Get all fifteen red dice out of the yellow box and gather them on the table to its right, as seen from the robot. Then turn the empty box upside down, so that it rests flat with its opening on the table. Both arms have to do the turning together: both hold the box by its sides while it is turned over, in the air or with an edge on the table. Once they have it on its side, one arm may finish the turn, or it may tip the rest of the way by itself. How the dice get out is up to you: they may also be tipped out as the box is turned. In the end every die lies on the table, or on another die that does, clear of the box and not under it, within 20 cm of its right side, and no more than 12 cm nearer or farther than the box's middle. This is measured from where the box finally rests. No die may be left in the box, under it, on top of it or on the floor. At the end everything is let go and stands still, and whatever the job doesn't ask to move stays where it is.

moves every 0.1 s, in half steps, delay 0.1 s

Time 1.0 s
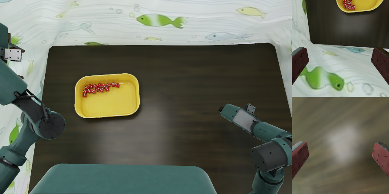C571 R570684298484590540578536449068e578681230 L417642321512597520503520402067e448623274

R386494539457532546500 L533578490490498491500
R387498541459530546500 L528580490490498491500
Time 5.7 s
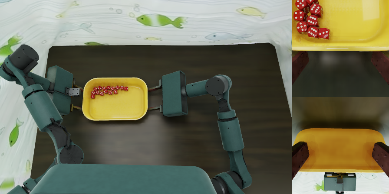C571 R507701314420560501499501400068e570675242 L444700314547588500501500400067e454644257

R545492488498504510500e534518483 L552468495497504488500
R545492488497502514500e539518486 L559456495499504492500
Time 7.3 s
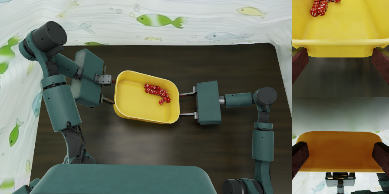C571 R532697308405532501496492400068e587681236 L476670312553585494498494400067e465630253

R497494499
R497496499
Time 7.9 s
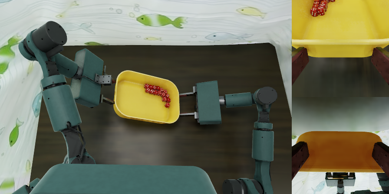C571 R532697308405532501496492400068e588681236 L476670312553585494498494400067e465630253

R496496500
R496496500
R506490500492496506500 L508504499488496492500
R516486497480492509500 L514510498477490481500
R518484497474492511500 L515512500474488479500
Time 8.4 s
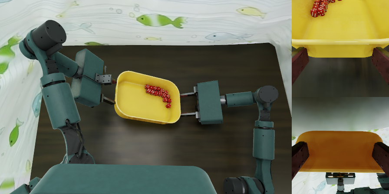C571 R534696308405530496499484401068e589680239 L477672312558580489501486401067e463630255

R519482499472494512500 L517512499471488478500
R519482499472496512500 L517510499473488477500
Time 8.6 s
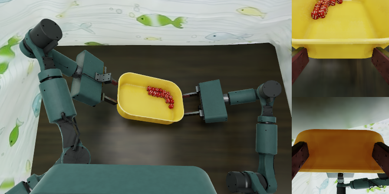C571 R536695307404525491502473404068e591679242 L479673312565574483504475403067e461630258

R519482499472498512500 L517510499473488477500
R518482497471500512500e530496509 L519508499472488479500
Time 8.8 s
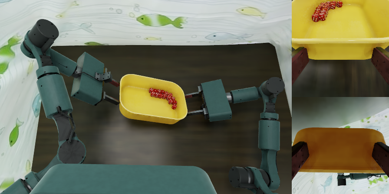C571 R539694307403520488504463407068e594678244 L480674312572566479506464407067e458630261

R521482498471502512500e532498504 L519508499470488480500e484486524
R521482498469506513500 L521506498470488480500e484482524
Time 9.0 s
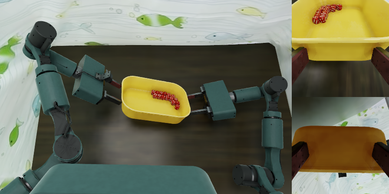C571 R541692307402514486505452412068e596678245 L482676311578558476507453412067e456629263

R521480498469506513500 L522502500472488479500
R521482498469510513500 L521504498471488482500
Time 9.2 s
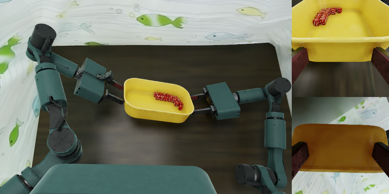C571 R543690306401508488505442419068e598678244 L484676311583549474508443419067e455629265

R521482498469514515500 L521504498471488482500
R519484494470516517500 L522500500474490485500e485490517
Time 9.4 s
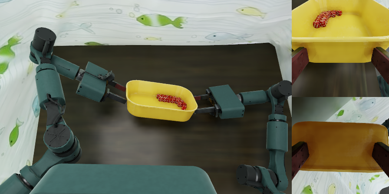C571 R546688306400501493505434425068e598680241 L487677311587540473508433426067e453629267

R519484494472518516500e508520451 L522500500475492487500e488484518
R517486495475520517500e506522443 L522496500476492489500
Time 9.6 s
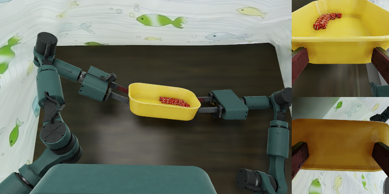C571 R548686306400495500504426433068e599682236 L489677311590533472507426433067e451628269

R517486493475522517500 L522498500477492488500
R517486493476524515500 L522498500478492490500
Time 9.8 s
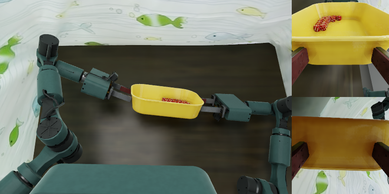C571 R550684305401489509503420440068e598684230 L491677311592527472506420441067e450628270

R515488494478526514500 L521498498479492491500
R515490494478526514500 L520498500479494491500e493490509
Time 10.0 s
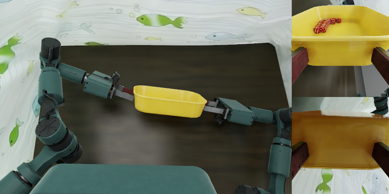C571 R552683305403485520502415447068e596686222 L493676311594522473505415447067e449628270

R517492493478526514500 L520500500480494493500e490488513
R516494491479528511500 L520498500481494495500
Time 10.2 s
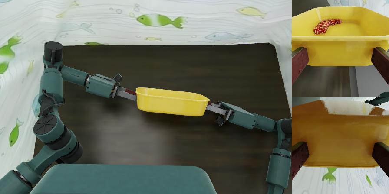C571 R554682305407482532501411454068e592687215 L495677311595517474504411455067e449628271

R516496491479528511500 L519500499479494496500
R515502489479526511500 L519504499479494496500
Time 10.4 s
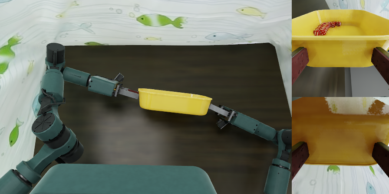C571 R556681304412481544501408462068e588688207 L497677311596514475504408462067e448628272

R513504490479528511500 L517506499479494496500
R513504490479528511500 L517508499480494498500
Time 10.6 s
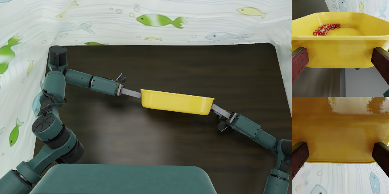C571 R558681303418482554501405469068e583687200 L499677311597511477503405470067e448629271

R512508488480528509500 L518508501482494499500e496494506
R506506493489516505500 L511504500491498499500e495490509
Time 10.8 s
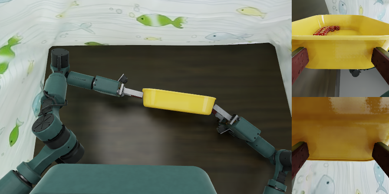C571 R560682302425484564501403476068e579686194 L501679311597509478503403477067e447628272

R502504495491512504500 L510504498491498499500
R505506496487518505500 L511508500488496498500
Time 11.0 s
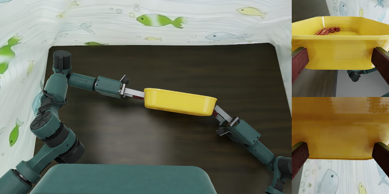C571 R561683302429485568501402479068e575684190 L502679311597508479504402480067e447628272

R506508493487518505500 L511510500489498500500
R501506493493510503500 L508506499494500500500
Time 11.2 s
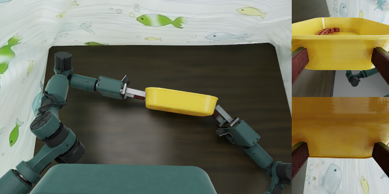C571 R562684301434487574502401484068e571683187 L503680312598507480504401484067e447629272

R500506496493508503500 L506506498493498499500
R501508497490508502500 L506508500491498499500
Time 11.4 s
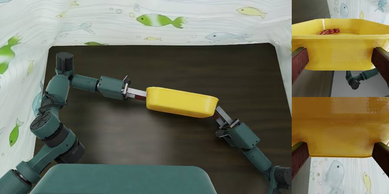C571 R562684301437488577502401487068e569681184 L503681311598507480504401487067e446629272

R500508496490508502500 L508508499491498499500
R500508496493508503500 L506506498492498501500
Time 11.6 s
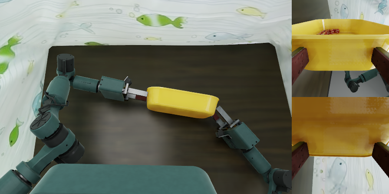C571 R563685301440491579502401490068e567680183 L504682312598506481504401490067e446630272

R498506496493506503500 L504506498492500501500
R498506496492504501500 L504506498494500500500
